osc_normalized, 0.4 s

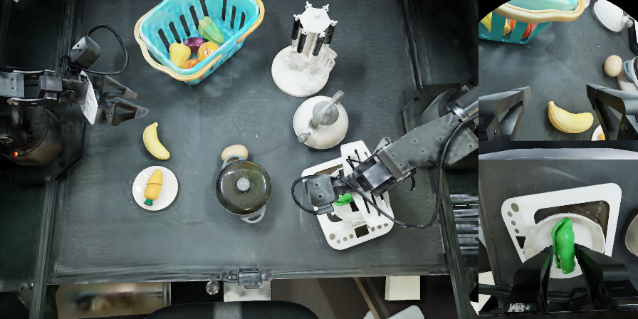R -160 -212 71, -2 3 -100, 98 20 -2, 27. L 46 223 95, 14 -80 -58, -77 -46 44, 62. Camera -292 10 792, 28 0 -96, -3 -100 -1

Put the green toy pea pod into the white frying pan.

[0.000, -0.003, 0.003, 0.000, 0.007, 0.007, 0.49, 0.000, 0.000, 0.000, 0.000, 0.000, 0.000, -1.00]
